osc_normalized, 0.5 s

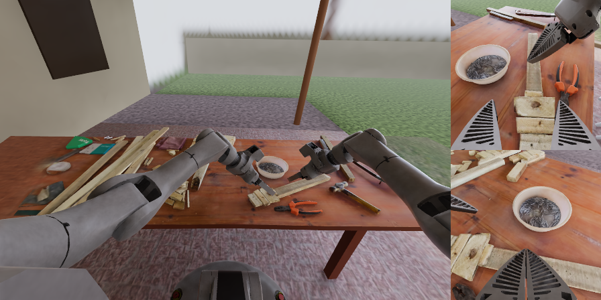R 439 -283 66, 47 35 -81, 59 -81 0, 0. L 390 -147 76, 30 -60 -74, -89 -45 0, 119. Base. Camera -235 24 615, 86 0 -51, 1 -100 1

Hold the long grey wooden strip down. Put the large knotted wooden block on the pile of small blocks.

[-0.016, -0.011, -0.031, -0.015, 0.019, 0.036, 1.00, -0.021, -0.077, -0.030, 0.010, 0.008, -0.054, -0.99, 0.000, 0.000, 0.000]
